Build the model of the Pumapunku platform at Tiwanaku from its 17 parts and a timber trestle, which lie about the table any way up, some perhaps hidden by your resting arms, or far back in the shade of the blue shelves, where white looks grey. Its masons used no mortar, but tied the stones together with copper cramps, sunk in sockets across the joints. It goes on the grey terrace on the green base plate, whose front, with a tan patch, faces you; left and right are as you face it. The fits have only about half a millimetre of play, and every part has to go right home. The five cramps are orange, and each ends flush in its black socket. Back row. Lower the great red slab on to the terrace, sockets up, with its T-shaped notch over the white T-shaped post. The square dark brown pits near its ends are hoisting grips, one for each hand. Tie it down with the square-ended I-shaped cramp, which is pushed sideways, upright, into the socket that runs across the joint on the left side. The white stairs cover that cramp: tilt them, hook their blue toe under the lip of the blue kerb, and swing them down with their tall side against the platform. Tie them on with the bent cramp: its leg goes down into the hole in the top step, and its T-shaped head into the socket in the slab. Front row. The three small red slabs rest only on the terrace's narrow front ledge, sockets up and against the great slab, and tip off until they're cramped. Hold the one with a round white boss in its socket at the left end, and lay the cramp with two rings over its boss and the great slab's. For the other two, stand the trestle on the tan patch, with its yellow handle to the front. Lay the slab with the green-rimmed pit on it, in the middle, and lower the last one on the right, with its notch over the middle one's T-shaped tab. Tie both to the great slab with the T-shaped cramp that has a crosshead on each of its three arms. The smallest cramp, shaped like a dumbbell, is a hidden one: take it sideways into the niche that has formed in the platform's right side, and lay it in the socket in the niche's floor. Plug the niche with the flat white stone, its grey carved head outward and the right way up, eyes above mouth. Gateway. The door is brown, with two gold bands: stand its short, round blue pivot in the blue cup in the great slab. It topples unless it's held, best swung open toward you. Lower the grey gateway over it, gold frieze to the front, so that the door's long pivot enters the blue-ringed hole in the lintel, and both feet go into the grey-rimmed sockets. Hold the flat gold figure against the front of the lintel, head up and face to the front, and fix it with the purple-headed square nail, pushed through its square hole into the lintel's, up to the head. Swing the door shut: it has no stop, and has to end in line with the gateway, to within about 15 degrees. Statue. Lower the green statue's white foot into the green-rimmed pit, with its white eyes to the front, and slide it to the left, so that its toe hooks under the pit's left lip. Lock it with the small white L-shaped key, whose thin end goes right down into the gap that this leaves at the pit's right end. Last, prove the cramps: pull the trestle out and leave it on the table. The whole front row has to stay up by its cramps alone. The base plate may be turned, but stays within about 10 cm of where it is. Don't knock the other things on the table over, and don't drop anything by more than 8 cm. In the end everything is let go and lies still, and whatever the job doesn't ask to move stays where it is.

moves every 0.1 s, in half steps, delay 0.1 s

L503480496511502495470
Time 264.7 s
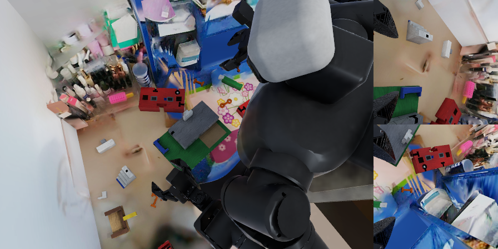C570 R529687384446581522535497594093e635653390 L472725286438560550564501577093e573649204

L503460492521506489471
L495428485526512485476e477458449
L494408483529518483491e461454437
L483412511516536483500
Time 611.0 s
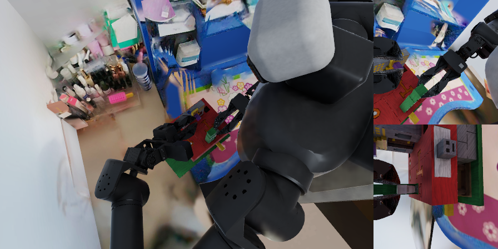C570 R524716319433550445563500423016e631644401 L506693323562550560524561425014e477635206

R498502501e488498511
R499502498e488498511
hold
R499500498498502501490
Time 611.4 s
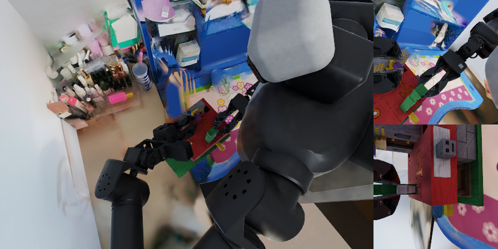C570 R524716319433550445563500423016e629644402 L506693323562550560524561425014e477635206

hold
hold
hold
hold
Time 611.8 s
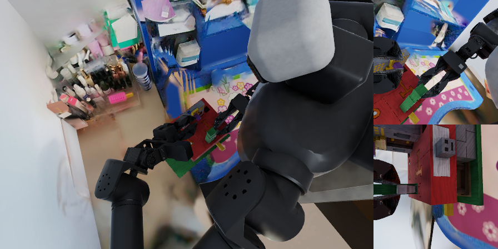C570 R524716319433550445563499422016e630644402 L506693323562550560524561425014e477635206

hold
hold
R498502501
R498506501
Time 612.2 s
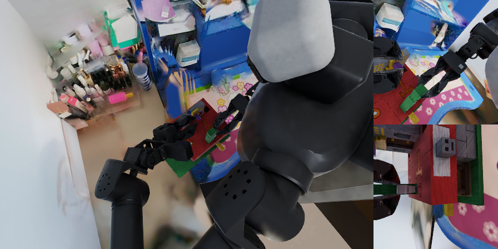C570 R524717319433550445563499422016e629644402 L506693323562550560524561425014e477635206

R500508500
R502508499
R501506497
R501506497
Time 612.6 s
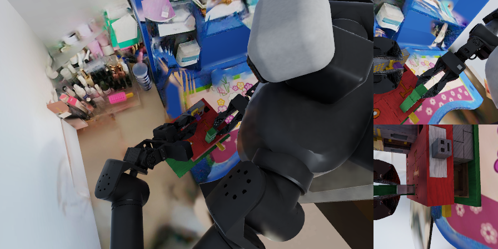C570 R524718320432550446563499422016e629644402 L506693323562550560524561425014e477635206

R499506498
R499508498e488502508
R500508500e488500508
R501508502
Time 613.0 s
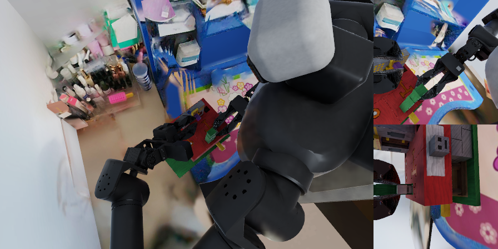C570 R524719319432549445562499422016e628645402 L506693323562550560524561425014e477635206

R502504499
hold
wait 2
R500510500
R500516500
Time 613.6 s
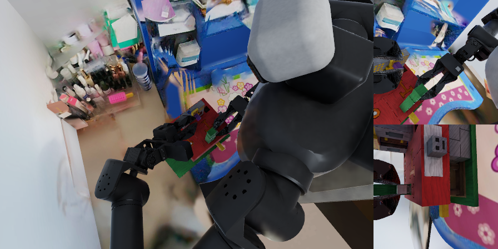C570 R524720319432550445563499422016e628645402 L506693323562550560524561425014e477635206

R500514500
R500512500
R500506500
hold
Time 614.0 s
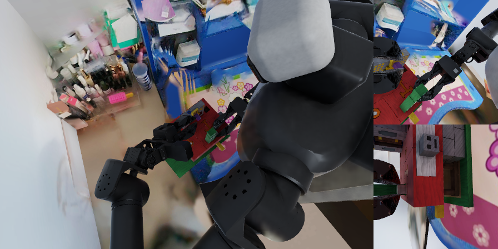C570 R524722319432550445563499422016e628647401 L506693323562550560524561425014e477635206

hold
hold
R500502500502500499514
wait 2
R497496499501500502495
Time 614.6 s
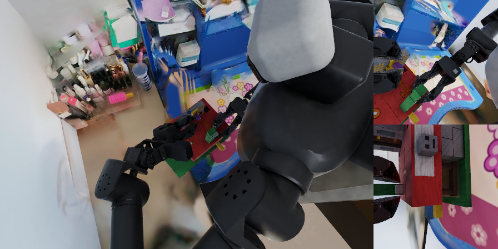C570 R524723319433550446563500422025e628647401 L506693323562550560524561425014e477635206

R497498499501500502491
R499498498498500501493
hold
hold
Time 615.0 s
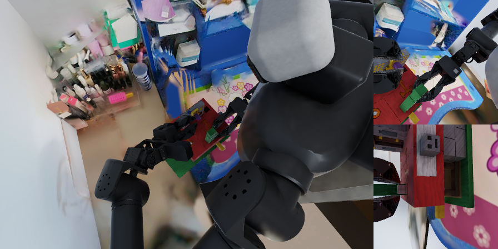C570 R524722319432549445563500422020e628647401 L506693323562550560524561425014e477635206

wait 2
R508496507
R515490512
R525484519
R529478521
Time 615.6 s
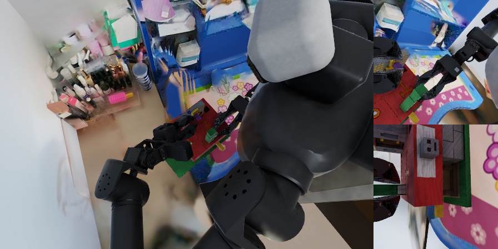C570 R526721321432549445563500422019e628644403 L506693323562550560524561425014e477635206

R528482520
R522486516
R513492507
R504496503
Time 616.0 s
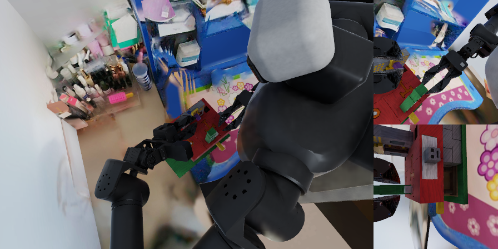C570 R530718324433550445563500422019e629637407 L506693323562550560524561425014e477635206

hold
hold
hold
L504504489501490497512
L508506480501478493512
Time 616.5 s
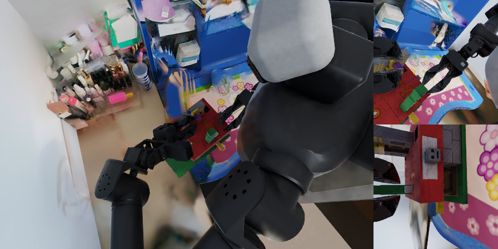C570 R531718325433550445563500422019e629636407 L506693323561550562525562425015e477634205

L515516459497466486509
L521520444497458481500
L523534435494454479500
L525540434492454475500
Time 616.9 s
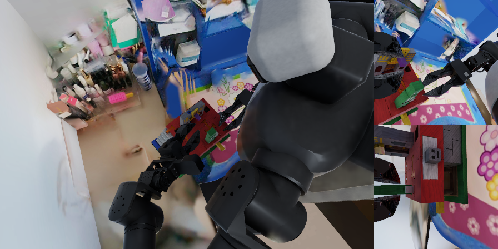C570 R531718325433550445563500422019e629636407 L507695316546544577550559436025e484625195

L524546441491454473500
L520548450493452472500
L525548461494450474500
L533552468492450475500
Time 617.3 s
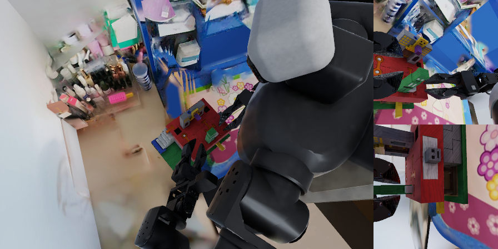C570 R531718325433550445563500422019e629636407 L509704306523540589579546459025e489619189

L550554479494452474500
L563558488496452475500
L565568496500450473500
L562582498500450473500
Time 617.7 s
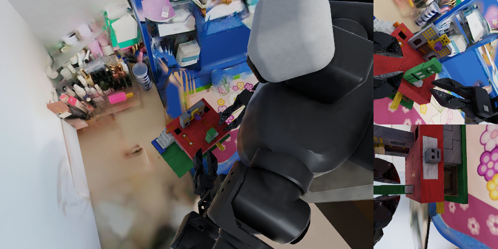C570 R531718325433550445563500422019e629636407 L515715302495541591595531492025e493628190

L553588503499450476500
L548582511499448476500e579614528
L551566526496448475500e594606531
L548554537496446475500
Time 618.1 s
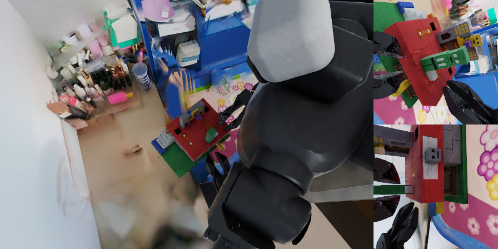C570 R531718325433550445563500422019e629636407 L524732303467545583595515529025e504650195

L544534543497452477500
L543524541494460479500
L531512531495470482500
L523504524497480486500
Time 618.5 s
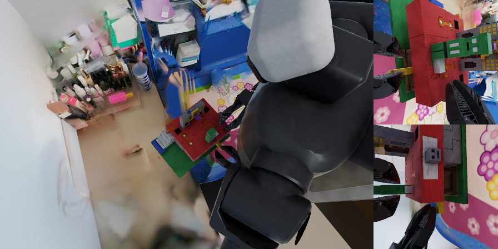C570 R531718325433550445563500422019e629636407 L531739310450555567581503558025e520665203

L510504511497490495500
L504498507
hold
hold
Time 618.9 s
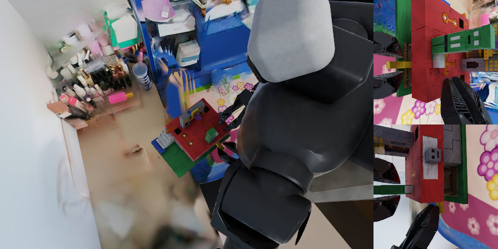C570 R531718325433550445563500422019e629636407 L533740312448557563577500563025e524668206

hold
L493510513
L484520522
L480518523
L485514519
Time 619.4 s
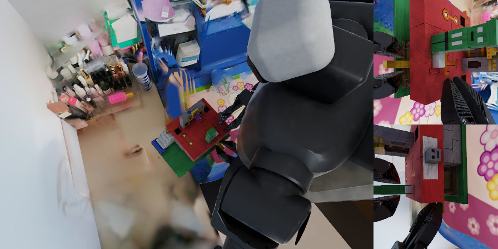C570 R531718325433550445563500422019e629636407 L531742315448558563577500563025e524669207

L492508511500500500475
L497504504500500500475
L501500502500500500484
L500500500500500500486
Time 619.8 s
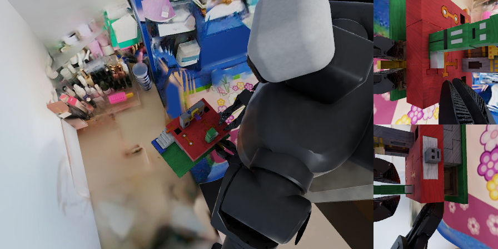C570 R531718325433550445563500422019e629636407 L530743316448557563577500564014e524670208

L500500500500500500486
L501500502500500500486
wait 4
L504500496
L508500489
L516500478
L523500470
L527502464499504498490
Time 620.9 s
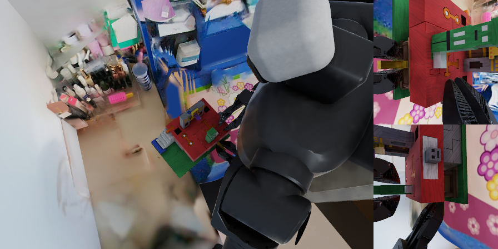C570 R531718325433550445563500422019e629636407 L532743314447557563577500564014e524670207

L526502462499508498490
L524502459500514500490
L521502458500518500490
L519502457499518498490
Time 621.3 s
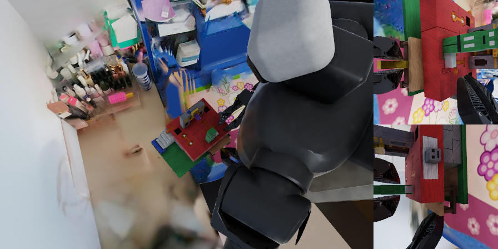C570 R531718325433550445563500422019e629636407 L536743308452557567581500558014e523666203

L518502455497518499490
L518502455497518499490
L519500457499516498490
L517500462500512500490
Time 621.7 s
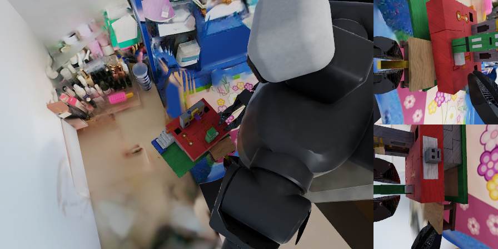C570 R531718325433550445563500422019e629636407 L539743300461557572588500547014e518661198

L516500470500508500490
L510500484
L505500493
Le508494494
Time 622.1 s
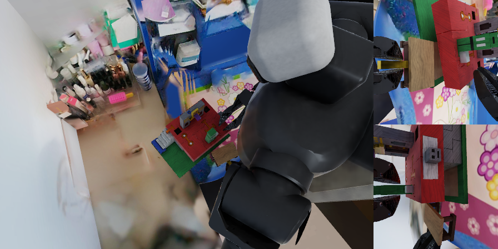C570 R531718325433550445563500422019e629636407 L541744295465558574590500543014e517658196

hold
hold
hold
hold
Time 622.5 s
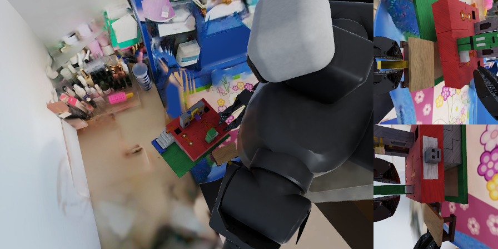C570 R531718325433550445563500422019e629636407 L542743295465557574590500543014e518658196

hold
hold
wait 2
R496500520504502498500 L521492510504514498490
R491498540506504499500 L543486519504526496490
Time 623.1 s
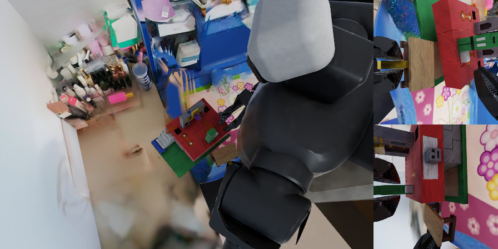C570 R531718325433550446563500422019e629635408 L543743296467557575591499541014e517658195

R482496572511506499500 L565480528506538495490
R477494592513508500500 L584474538510548493490
R472492608519508502500 L577480564509546496490
R474494614521508501500 L566486587511542499490
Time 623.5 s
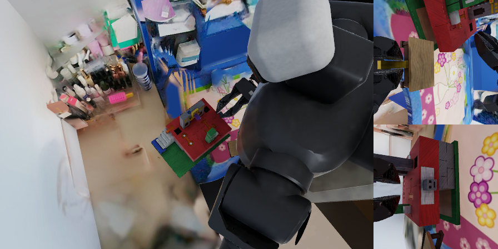C570 R528717340431554453559505419019e627627412 L558740302493554584599494512014e514658196

R473494616521510503500 L542486615513532503490
R473494616521510503500 L522494623509524504490e516554555
R477494606518508500500 L517496628505522506490e520556562
R478492598516508501500 L514500625500522509490
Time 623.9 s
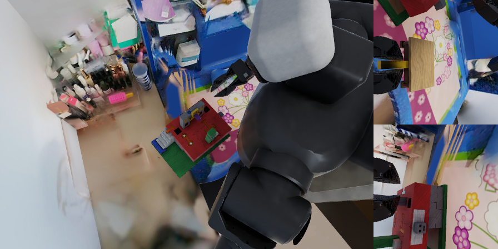C570 R523716363428560466553516417019e623616416 L567740323513551585599496487014e514666206

R483492573514506502500 L510504614495524507490
R489496553512504501500 L500510603492524506490
R493498526 L493508580494518505490
R497500513 L489506559496512504490
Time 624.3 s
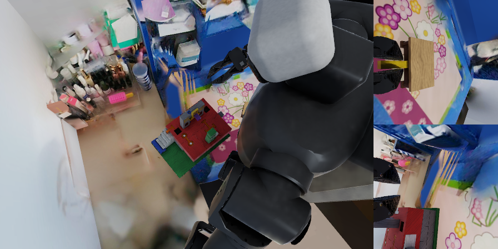C570 R520714376426562473550523416019e622610418 L569743343525556579595499470014e514676221

R498500505 L495506530496506502490
R498500505 L496500513
R500500504
R500500504
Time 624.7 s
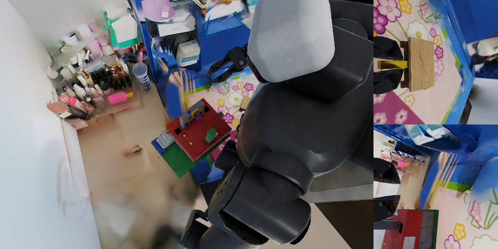C570 R520714376426562474550524416019e622610418 L568743349527558577594500466014e513678228

hold
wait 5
L500506500
L500514500
L500514500
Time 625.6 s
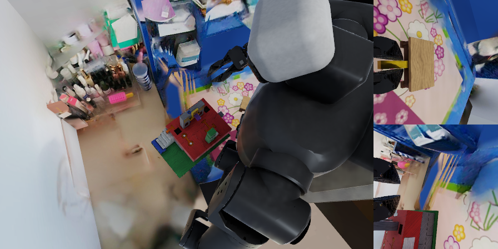C570 R520714377426562474549524416019e622610418 L568745349527558577594500466014e513678228

L502510499
L503504501500500500514
L503500501500500500512
L504500498500500500510
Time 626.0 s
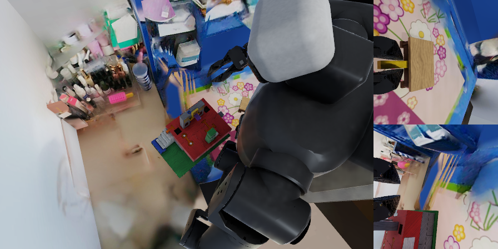C570 R520714377426562474549524416019e622610418 L568746349527558577594500467018e513678228

hold
hold
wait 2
L497492490
L493486481
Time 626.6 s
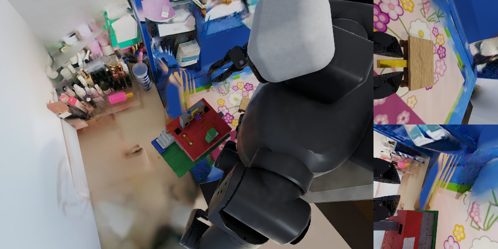C570 R520714377426562474549524416019e622610418 L568746349527558577594500467025e513678228

L488478468
L486470458
L488474463
L492480471
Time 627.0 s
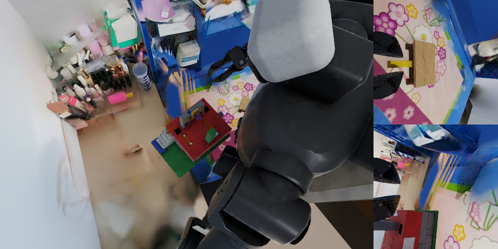C570 R520714377426562474549524416019e622610418 L566741343527558577594500467025e510675222

L496490484
L499496494
hold
hold
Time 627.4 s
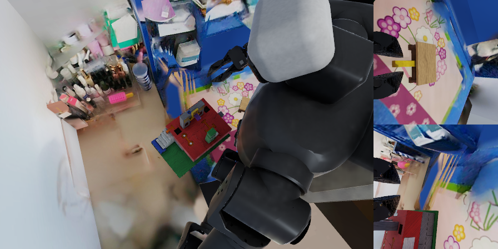C570 R520714377426562474549524416019e622610418 L565739340527558577594500466025e509673219

hold
hold
hold
hold
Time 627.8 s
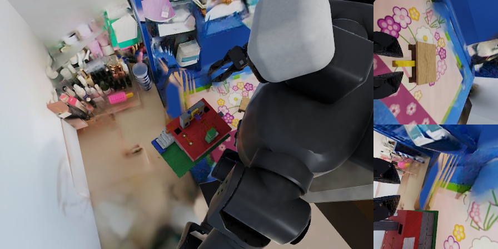C570 R520714377426562474549524416019e622610418 L565739340527558577594500466025e509673219

hold
hold
hold
hold
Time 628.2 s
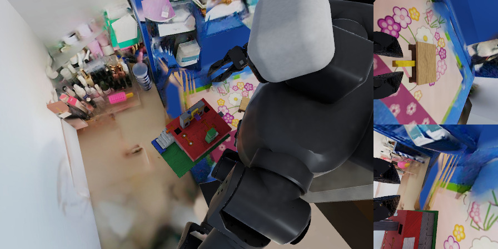C570 R520714377426562474549524416019e622610418 L565739340527558577594500466025e509673219

hold
hold
hold
hold
